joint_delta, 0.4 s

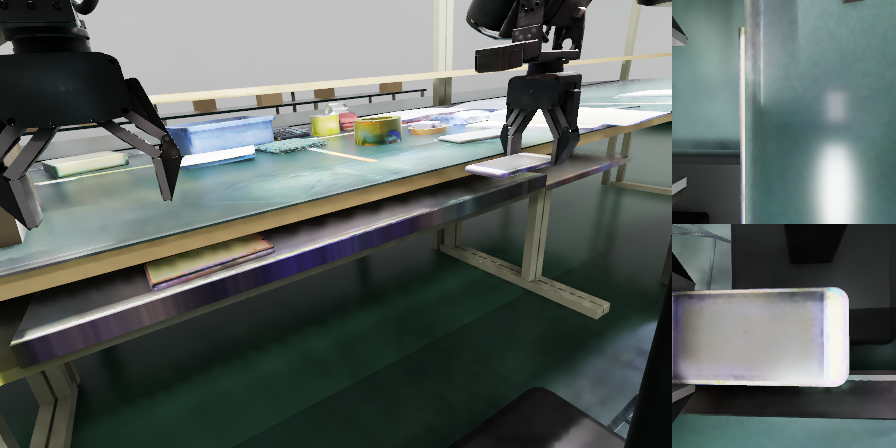R joints -64 -36 117 -133 -97 67 -56, 94 -128 -2, 1 1 -100, 100 -1 1, 67. L joints -30 112 -84 -129 102 29 21, 108 447 44, 0 0 -100, 0 -100 0, 90. Camera -246 418 126, 82 -44 -35, -50 -86 -9

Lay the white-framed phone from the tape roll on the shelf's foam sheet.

R554498504562543447509465
